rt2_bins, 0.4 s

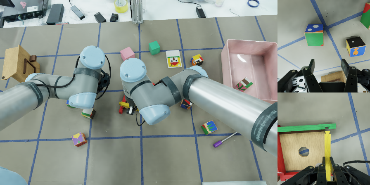R 437 20 72, -1 4 -100, -95 32 2, 14. L 565 272 96, 21 45 -87, -91 42 0, 65. Camera 177 -20 801, 41 3 -91, -2 -100 -4

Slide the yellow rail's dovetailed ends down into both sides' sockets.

0 129 128 129 128 128 127 254 128 128 128 128 128 128 66
